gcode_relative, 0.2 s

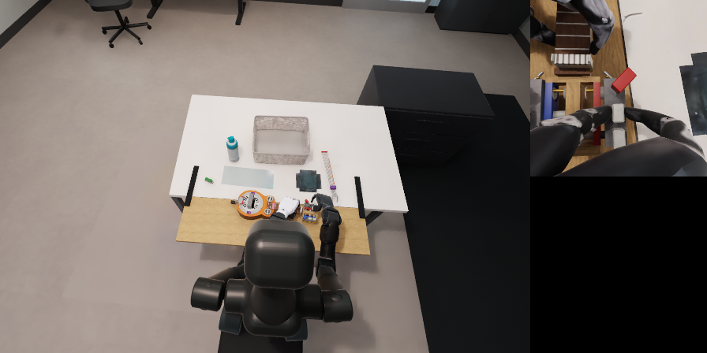R 502 -186 68, 13 50 -85, 99 -11 8, 10, tips -16 99 166, -15 136 175, -33 104 137, -39 104 115, -53 104 115. L 461 -112 58, -5 -57 -82, 89 -40 23, 36, tips 42 105 149, 42 166 146, 50 116 106, 63 116 91, 86 113 82. Camera -88 29 1286, 52 3 -86, 8 -100 2

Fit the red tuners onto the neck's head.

T1 G91 G1 X-1.0 Y0.6 Z-0.9 A0.0 B0.0 C0.0 S0.0
T2 G91 G1 X0.0 Y0.0 Z0.0 A0.0 B0.0 C0.0 S20.9
